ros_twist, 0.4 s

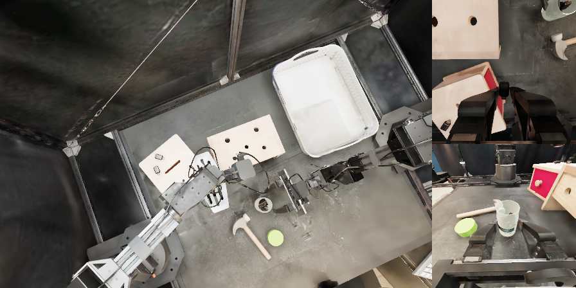R -6 69 37, -2 97 -25, 100 2 0, 46. L 118 206 169, -1 -4 -100, -100 5 1, 14. Camera 77 207 1058, 15 -7 -99, -40 -92 0

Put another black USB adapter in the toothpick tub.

right_twist: {linear: {x: 0.000, y: 0.000, z: 0.000}, angular: {x: 0.00, y: 0.00, z: 0.00}}
right_gripper: {position: 0.001}
left_twist: {linear: {x: -0.170, y: -0.165, z: -0.032}, angular: {x: -0.10, y: 0.00, z: 0.06}}
left_gripper: {position: 0.000}
